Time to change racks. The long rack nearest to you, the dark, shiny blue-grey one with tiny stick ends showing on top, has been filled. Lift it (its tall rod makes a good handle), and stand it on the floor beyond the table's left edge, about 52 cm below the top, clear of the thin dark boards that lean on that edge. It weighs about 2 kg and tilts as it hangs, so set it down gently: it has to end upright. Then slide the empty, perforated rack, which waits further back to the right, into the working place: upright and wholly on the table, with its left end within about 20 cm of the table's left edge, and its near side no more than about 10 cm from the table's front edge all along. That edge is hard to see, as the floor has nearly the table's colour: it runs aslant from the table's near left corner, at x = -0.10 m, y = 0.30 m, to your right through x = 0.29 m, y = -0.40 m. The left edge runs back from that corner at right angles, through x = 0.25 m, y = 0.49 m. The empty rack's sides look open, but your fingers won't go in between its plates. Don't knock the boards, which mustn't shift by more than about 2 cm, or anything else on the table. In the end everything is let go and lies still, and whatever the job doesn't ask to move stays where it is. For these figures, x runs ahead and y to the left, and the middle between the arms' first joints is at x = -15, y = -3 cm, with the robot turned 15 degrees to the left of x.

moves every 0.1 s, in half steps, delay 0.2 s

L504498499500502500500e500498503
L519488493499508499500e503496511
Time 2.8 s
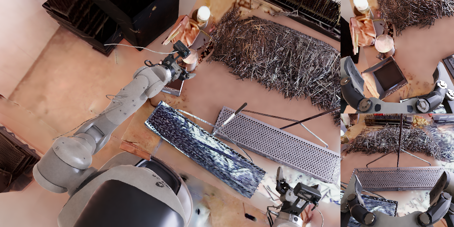C577 R618723253540523589591501459126e544745147 L524749366560558555568500426126e430740284

L539476482499516496500e507490521
L554462473500524494500e509484533
L566452465499530493500e512478544
L572442456499536493500e514472553
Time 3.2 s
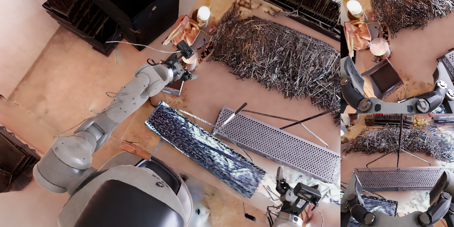C577 R618723253540523589591501459126e544745147 L531744362567556548559497420126e431738288

L575434448500540494500e517464558
L571426441500544494500e519458563
L564420436501546496500e516450565
L552416433501548496500e514444567
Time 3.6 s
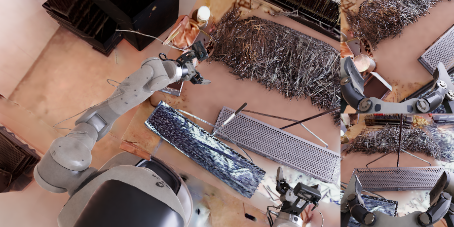C577 R618723253540523589591501459126e544745147 L546732350581553525533492406126e434731299

L541414430503548497500e513438565
L527416433503546497500e510434560
L515414435503544497500e507430557
L504416441503542497500e503426552
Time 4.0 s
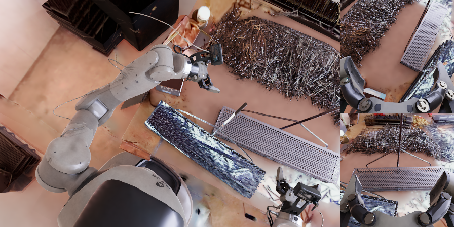C577 R618723253540523589591501459126e544745147 L555714335587550494499491400126e436719311

L494416448504540496500e500424547
L485420456503536497500e498426541
L480420461503532497500e495428535
L477422467503528497500e492432530
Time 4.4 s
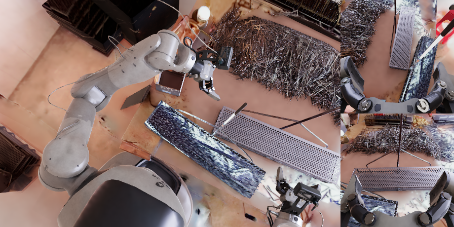C577 R618723253540523589591501459126e544745147 L555699323583547471472492404126e437707319

L474428473501524496500e491438522
L472436480501520496500e488446517
L475444485501516496500e488454514
L480454488501512496500e490462510
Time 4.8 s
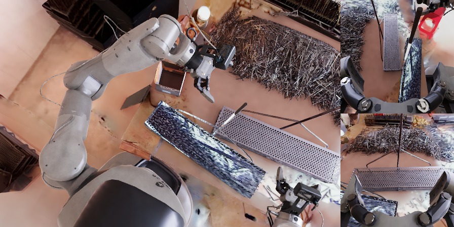C577 R618723253540523589591501459126e544745147 L550684315577544455453493412126e435694325

L485468493500510497500e493472507
L490482498e496484504
L497494503e499494501
hold
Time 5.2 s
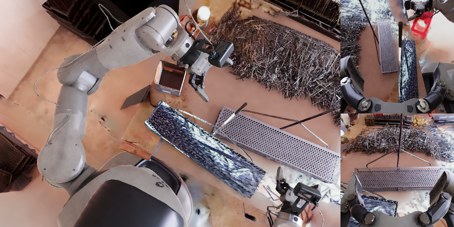C577 R618723253540523589591501459126e544745147 L546675313574542448445494417126e434688327

hold
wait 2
L503504497500500500482
L507508493500500500482
L517518483500500500470
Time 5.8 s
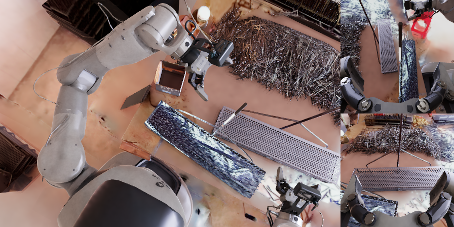C577 R618723253540523589591501459126e544745147 L546675313574543448445494417121e434687327

L525528476500500500480
L530538468500502500470
L536544463499502501479
L539546460497502500469
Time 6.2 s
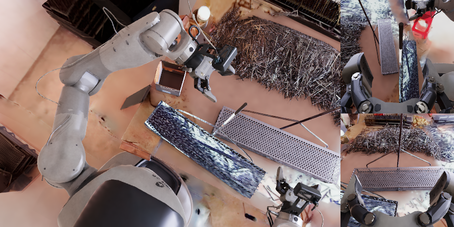C577 R618723253540523589591501459126e544745147 L549678310574543449445495416090e436689326

L539546460499502499479
L539548460500502500475
L539546460499502501485
L533538465499500501491
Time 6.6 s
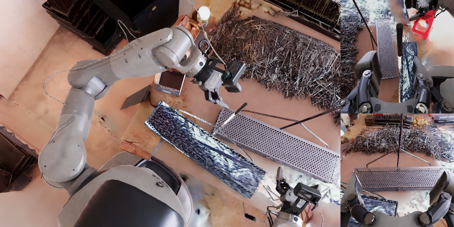C577 R618723253540523589591501459126e544745147 L558688303574542448445495417051e441695324

L527534471
L519524479
L512516483
L506506494499500499460
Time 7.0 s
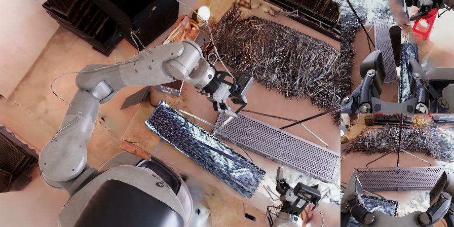C577 R618723253540523589591501459126e544745147 L564695298574543448445495417043e445698323

L503502497499500499460
L501502499500500500472
L500500497500502500491
L500500497500502500491
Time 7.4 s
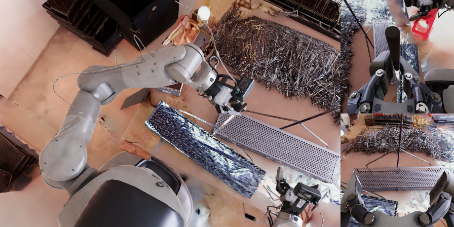C577 R618723253540523589591501459126e544745147 L565696296574542448445494417011e446699322

L500500497500502500491
L497500494
L495498491
L490494484503500497491
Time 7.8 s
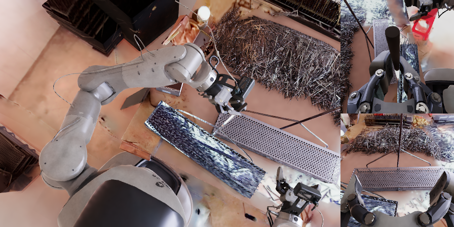C577 R618723253540523589591501459126e544745147 L565696296574542448445494417011e445699322

L486492480504500496491
L482490473504500496491
L479488470507502496491
L475488466509502495491
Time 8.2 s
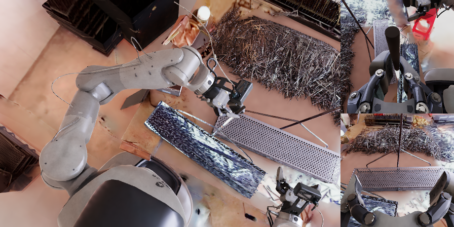C577 R618723253540523589591501459126e544745147 L562694293575542449445498417011e443699323

L475486463507500493491
L475486463507500493491
L475488463507502493491
L475488463507502493491
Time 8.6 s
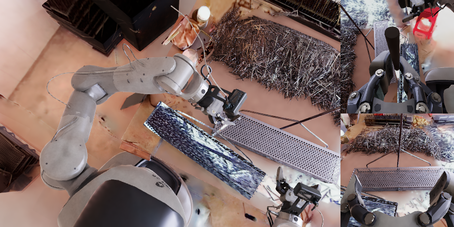C577 R618723253540523589591501459126e544745147 L558692287577543452445504417011e439700323

L474488461506502494491
L474488464506502494491
L474488464507502493491
L479486470506500494491
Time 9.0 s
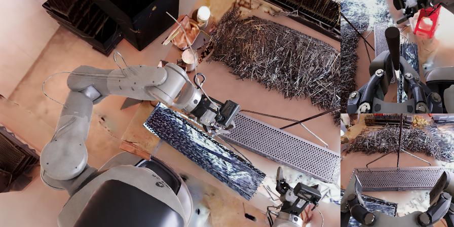C577 R618723253540523589591501459126e544745147 L554691281578542453445510417011e436700323

L484484474504500496491
L489480483
L493474490501500496491
L497464494
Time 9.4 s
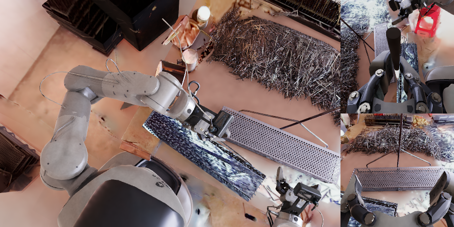C577 R618723253540523589591501459126e544745147 L550690275578543455445514418011e434700323

L500454497
L503438500499500493491
L504426501499500490491
L507412504500498489491
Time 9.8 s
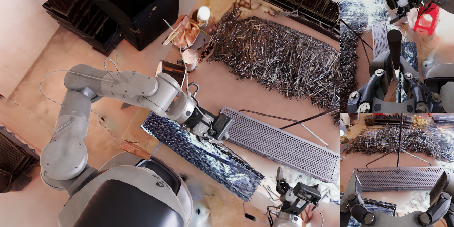C577 R618723253540523589591501459126e544745147 L548688274577545455444513418011e435698324

L507406504499498490491
L506400503499500490491
L504400504499500490491
L504400504499498490491
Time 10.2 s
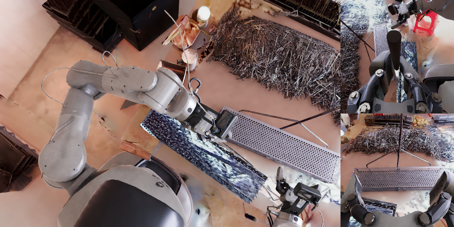C577 R618723253540523589591501459126e544745147 L549677274576546454444513419011e440692325

L504400504499498490491
L503400503499498490491
L503400503497498489491
L503402503497498489491
